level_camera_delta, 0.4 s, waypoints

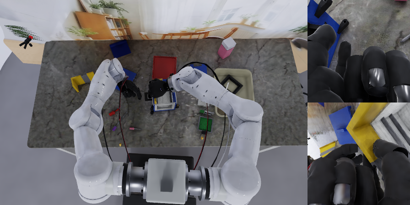R -5 1151 489, -13 96 23, 99 11 11, 8, tips -1 -135 206, 3 -143 192, -25 -123 111, 3 -113 108, 6 -116 93. L -80 1189 459, 89 17 -42, -15 99 9, 18, tips 20 141 194, 29 163 184, -4 137 98, 19 125 96, 23 129 78. Camera 1277, 0 94 34, 100 0 0

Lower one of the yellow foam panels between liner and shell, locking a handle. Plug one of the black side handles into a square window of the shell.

R502513500500500499492i500499501 L500500500500500500504t500500500i500499500m500500500
